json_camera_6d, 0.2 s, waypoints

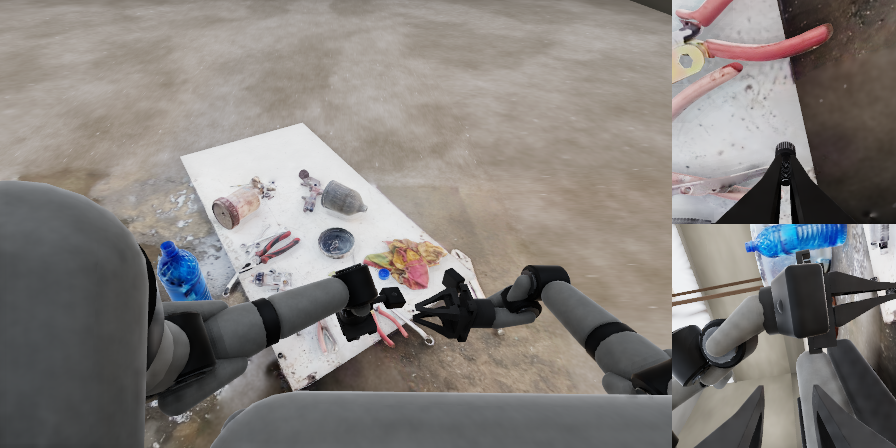R 165 174 650, -100 0 0, 0 82 58, 29. L 46 242 744, 12 68 72, 31 66 -68, 5. Base. Camera 767, 1 -71 -71
{"right": {"position": [0.165, 0.174, 0.650], "rotation": [0.003, -0.578, 0.816, -0.002, 0.816, 0.578], "gripper": 0.029}, "left": {"position": [0.046, 0.242, 0.744], "rotation": [0.942, -0.308, 0.136, 0.315, 0.660, -0.682], "gripper": 0.005}, "base": [0.000, 0.000, 0.000]}

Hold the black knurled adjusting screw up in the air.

{"right": {"position": [0.146, 0.177, 0.649], "rotation": [0.004, -0.569, 0.823, -0.013, 0.822, 0.569], "gripper": 0.030}, "left": {"position": [0.038, 0.222, 0.730], "rotation": [0.899, -0.439, -0.001, 0.303, 0.624, -0.720], "gripper": 0.000}, "base": [0.000, 0.000, -0.001]}
